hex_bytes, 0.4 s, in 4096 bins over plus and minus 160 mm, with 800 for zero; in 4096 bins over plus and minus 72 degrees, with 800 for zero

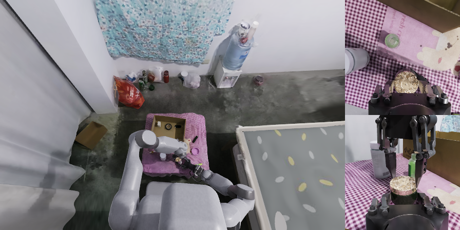R 75 1439 312, -78 35 52, 56 0 83, 55. L 77 1400 313, 0 100 1, 95 0 32, 52. Camera 1446, 2 89 46, 100 -2 0

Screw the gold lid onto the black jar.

8008108008008008003828037FF7FE8057FA80237B
